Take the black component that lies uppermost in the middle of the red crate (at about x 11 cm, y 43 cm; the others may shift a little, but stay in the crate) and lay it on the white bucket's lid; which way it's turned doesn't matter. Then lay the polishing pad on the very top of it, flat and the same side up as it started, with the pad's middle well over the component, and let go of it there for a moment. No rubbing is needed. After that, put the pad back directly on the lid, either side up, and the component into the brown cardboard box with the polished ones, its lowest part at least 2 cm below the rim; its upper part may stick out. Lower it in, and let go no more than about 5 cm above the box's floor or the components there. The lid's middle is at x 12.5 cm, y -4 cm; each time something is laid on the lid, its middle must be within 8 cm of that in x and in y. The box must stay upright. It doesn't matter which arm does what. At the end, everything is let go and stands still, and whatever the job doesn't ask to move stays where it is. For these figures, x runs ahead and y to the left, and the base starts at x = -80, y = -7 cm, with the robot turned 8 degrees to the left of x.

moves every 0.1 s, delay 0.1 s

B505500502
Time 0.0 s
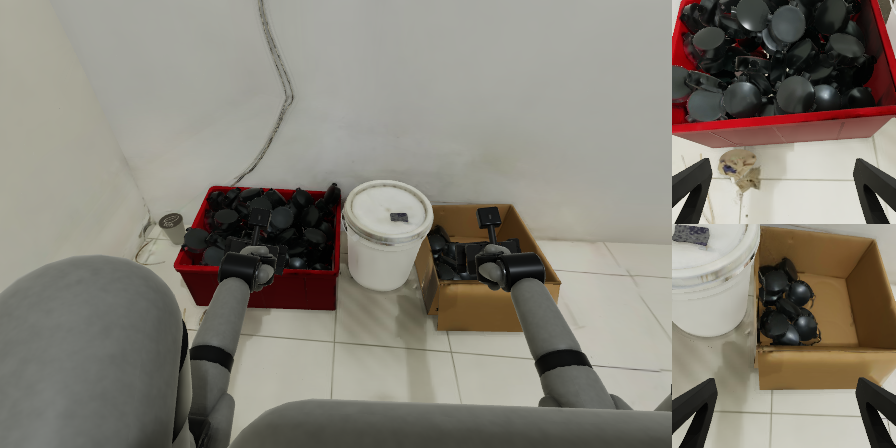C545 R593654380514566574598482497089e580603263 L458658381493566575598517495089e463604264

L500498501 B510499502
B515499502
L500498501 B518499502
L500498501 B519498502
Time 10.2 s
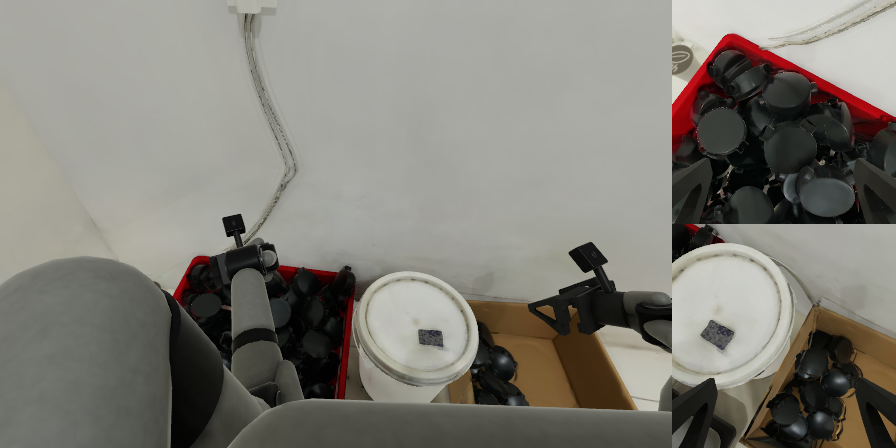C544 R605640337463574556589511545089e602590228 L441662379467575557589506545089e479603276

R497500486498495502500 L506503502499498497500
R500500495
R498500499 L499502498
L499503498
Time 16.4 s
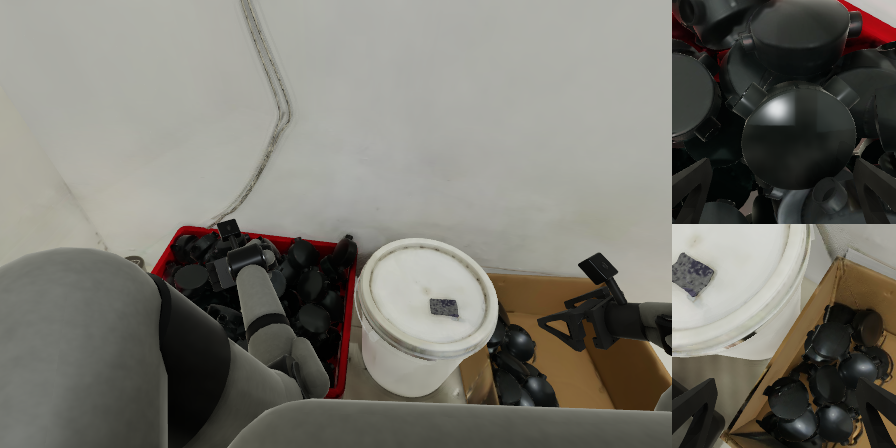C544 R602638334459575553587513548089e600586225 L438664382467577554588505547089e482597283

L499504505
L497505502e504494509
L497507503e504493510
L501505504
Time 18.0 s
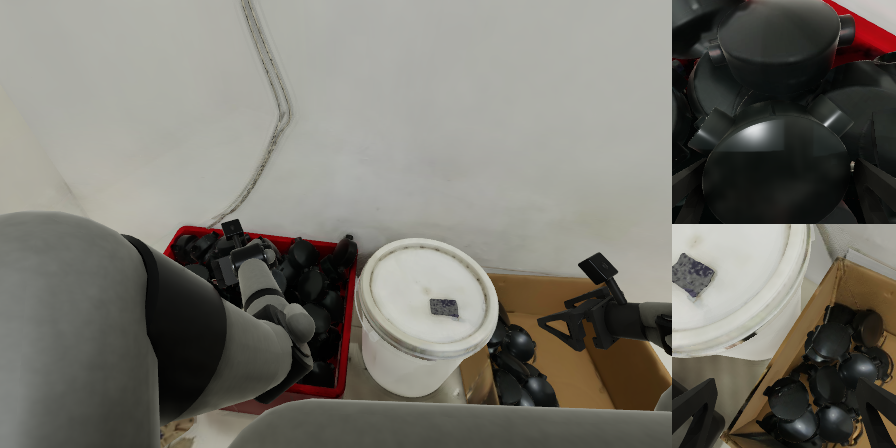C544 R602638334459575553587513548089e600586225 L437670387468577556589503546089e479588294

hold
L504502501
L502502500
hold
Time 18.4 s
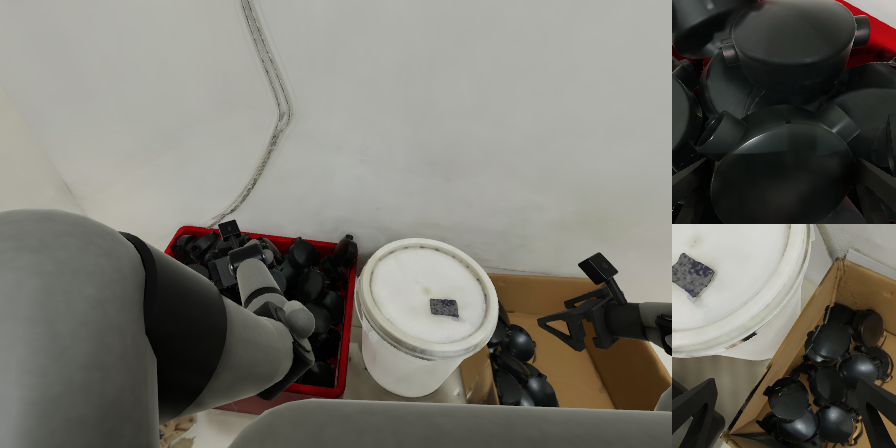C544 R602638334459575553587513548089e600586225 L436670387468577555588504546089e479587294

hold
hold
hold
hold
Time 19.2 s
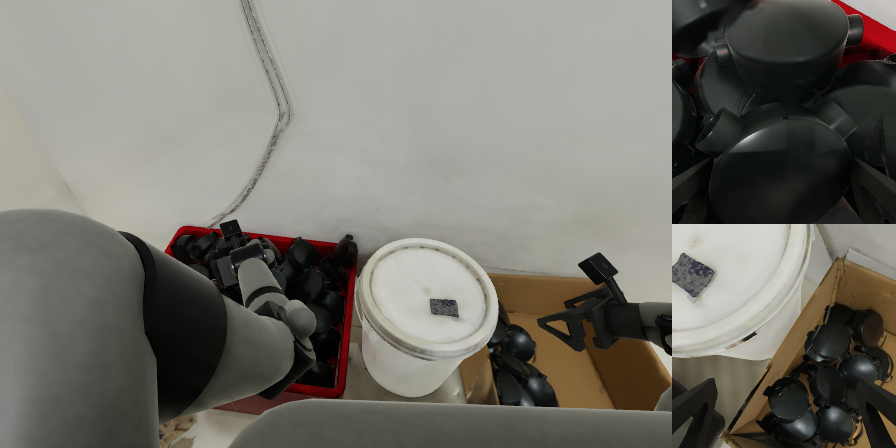C544 R602638334459575553587513548089e600586225 L437670387468577555589503546084e480587294

L499501500500500500476
L498495500
L496489500
L500477501498504500490
L504471499496507499490
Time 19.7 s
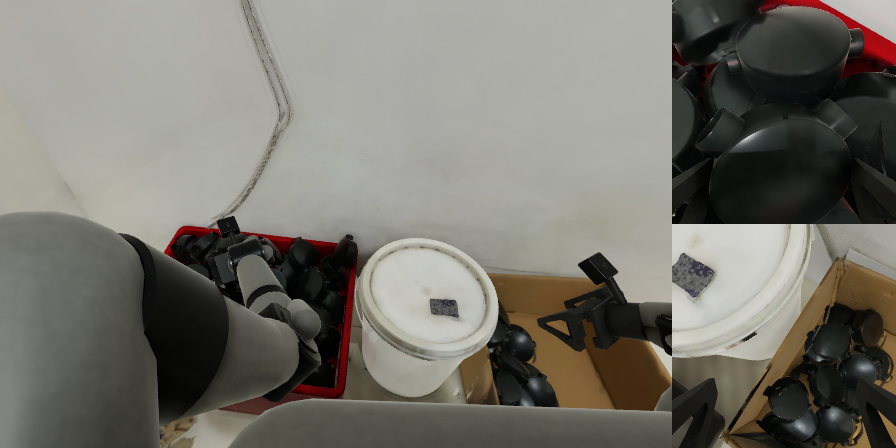C544 R602638334459575553587513548089e600586225 L435665387468577555589505545084e482588293

L511470498495511499490
L516473496493514499490
L516475493491515499490
L513475493491515499490
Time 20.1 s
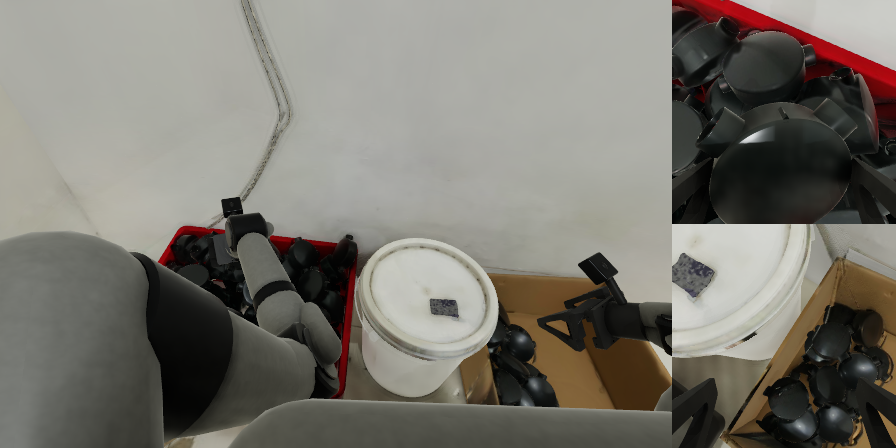C544 R602638334459575553587513548089e600586225 L441653387478582553595506529084e486591289

L504480494494511500490
L501488495496507501490
L499497495497503501490
L499500497
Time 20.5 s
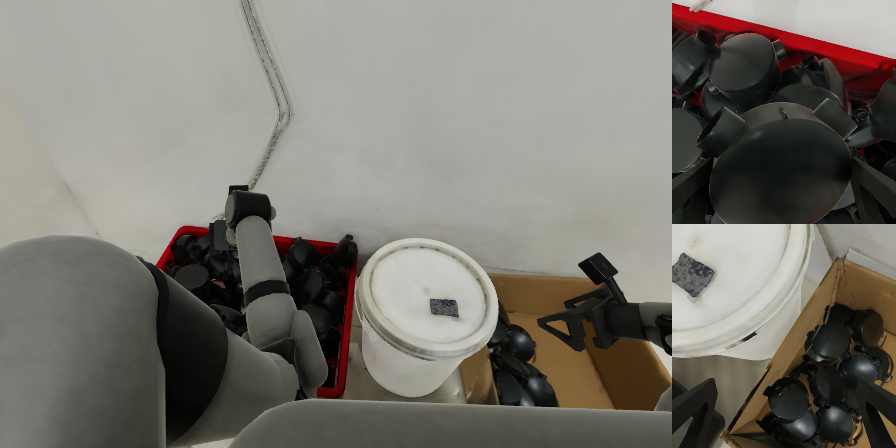C544 R602638334459575553587513548089e600586225 L445646386486586549599508514084e481594287

L498500498
hold
hold
hold
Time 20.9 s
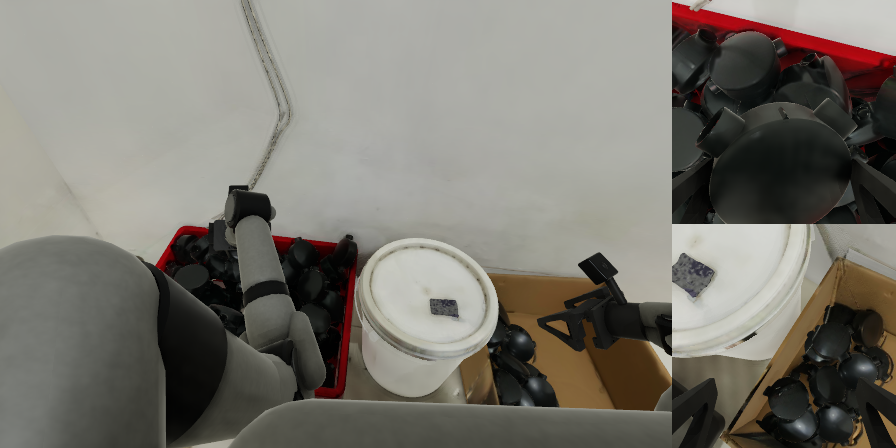C544 R602638334459575553587513548089e600586225 L444645385486586549599508514084e481594287

hold
hold
hold
L510500499499505499490
L521499498497509498490
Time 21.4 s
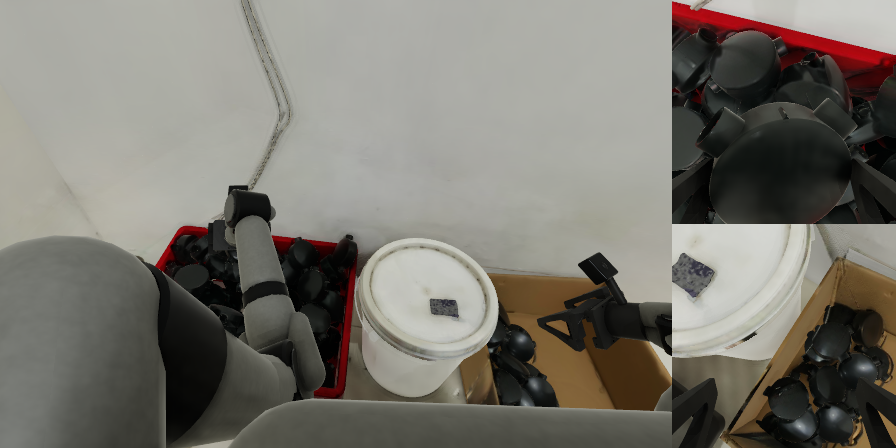C544 R602638334459575553587513548089e600586225 L445645385487586549599508513084e480595286

L529498496495513498490
L530497494494515499490
L518499496496510500490
L517499496496509500490
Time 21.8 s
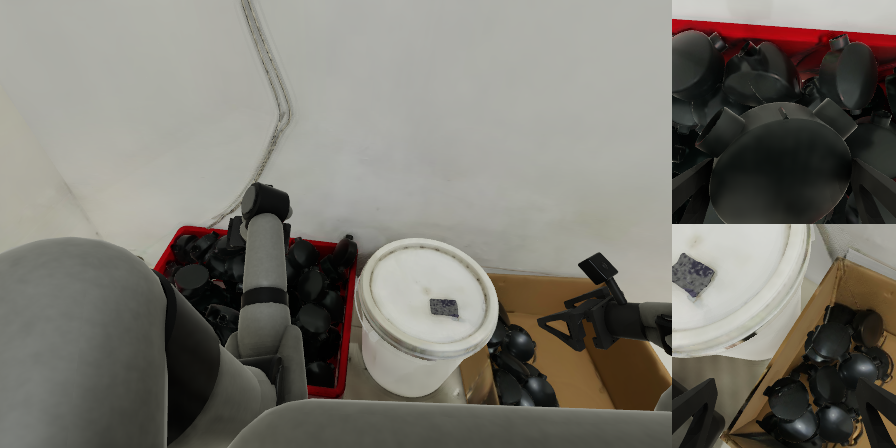C544 R602638334459575553587513548089e600586225 L458644383498590544600505494084e474596284

L526497495494512499490
L523496500497511499490
L519493501497510499490
L525496497495513499490
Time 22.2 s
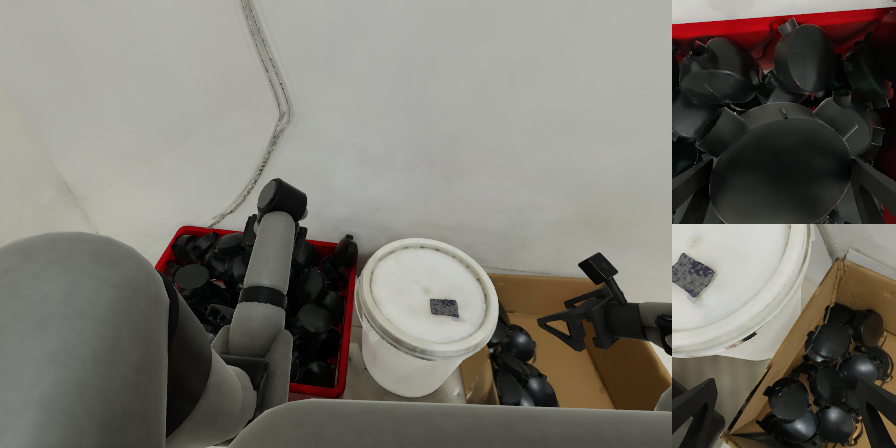C544 R602638334459575553587513548089e600586225 L467643381505593538598504479084e469596284

L524497499497511499490e493496506
L521497499496510499490e494494507
L525497497494513499490
L523497499496511499490
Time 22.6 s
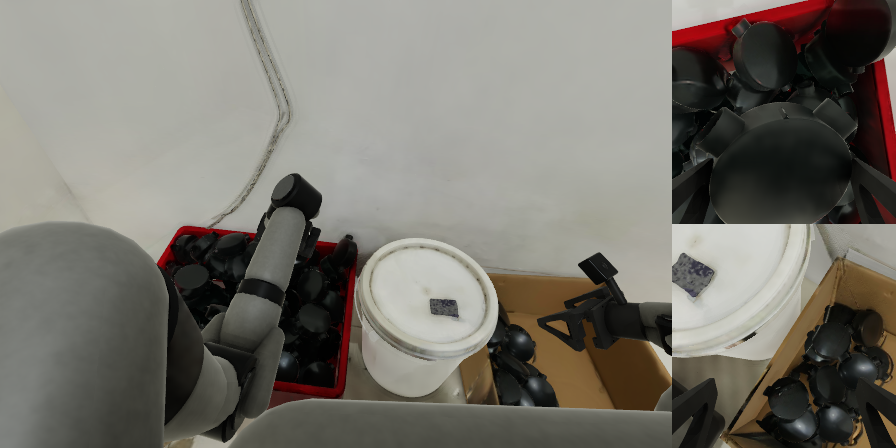C544 R602638334459575553587513548089e600586225 L479642378514595528591499459084e464593287

L520495501497509499490
L525498497494512499490
L524498497495511499490
L521495500497510499490
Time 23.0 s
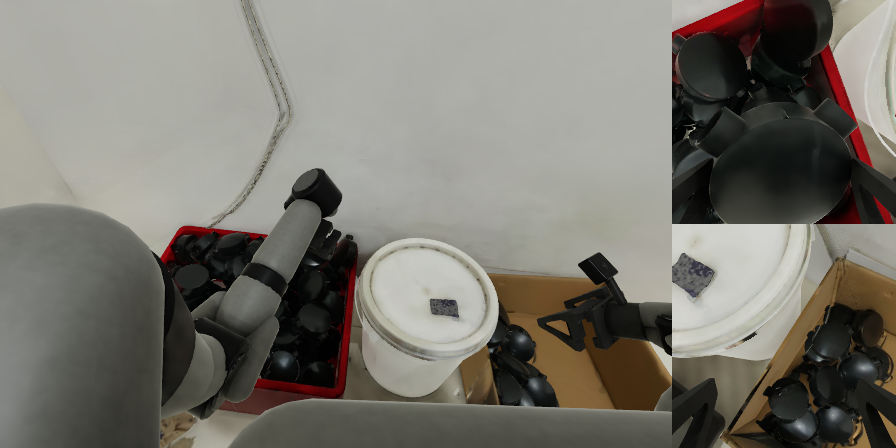C544 R602638334459575553587513548089e600586225 L489640377519596521585495447084e461589291

L525496498495512499490
L523499497496510498490
L523495500497511498490
L529495499495514498490
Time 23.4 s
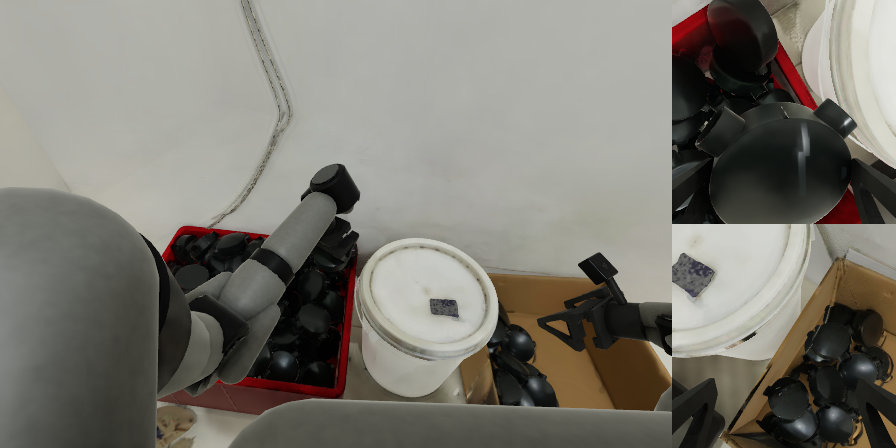C544 R602638334459575553587513548089e600586225 L498639374522597512576490436084e461584295

L524496500496511499490
L525494501497510498490
L531495498495514498490
L528496498496512498490
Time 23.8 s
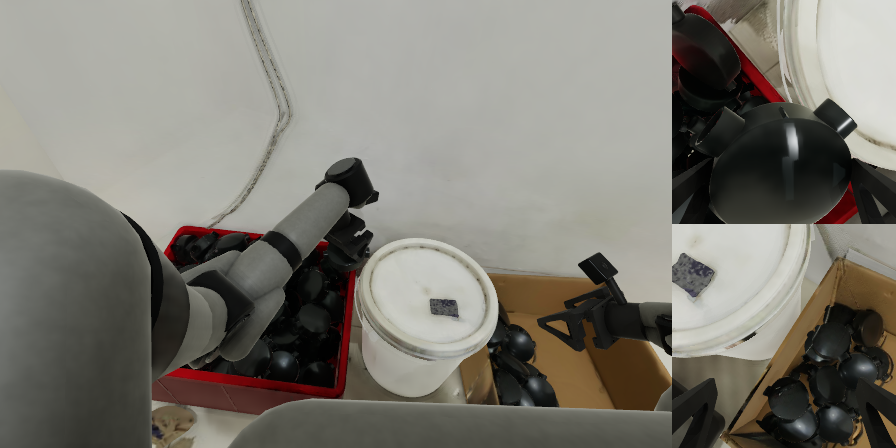C544 R602638334459575553587513548089e600586225 L507638373525597501565484426084e463578300

L529496501498509498490
L533500499497510498490
L536501496496511498490
L538502497497508498490
